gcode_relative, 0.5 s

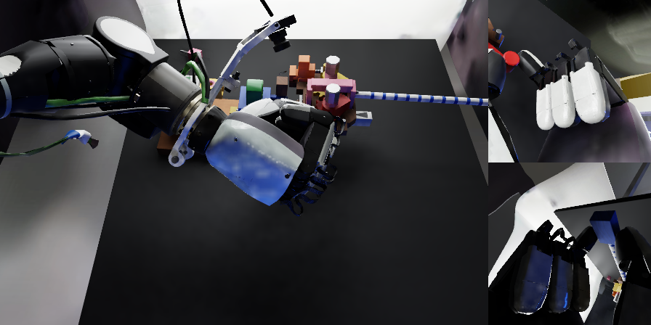R 451 -301 99, 14 43 -89, -98 18 -6, 20, tips 40 94 67, 43 48 72, 23 74 4, 38 72 -10, 49 71 -26. L 432 -46 92, 47 -54 -70, -83 -53 -15, 13, tips 35 -91 72, 34 -51 73, 17 -76 7, 31 -76 -4, 42 -80 -24. Camera 138 46 463, 56 0 -83, -4 -100 -3

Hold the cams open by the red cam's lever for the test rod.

T1 G91 G1 X4.3 Y31.0 Z-1.0 A0.0 B-0.2 C0.1 S0.0
T2 G91 G1 X2.8 Y1.6 Z0.0 A0.0 B0.0 C0.0 S0.0
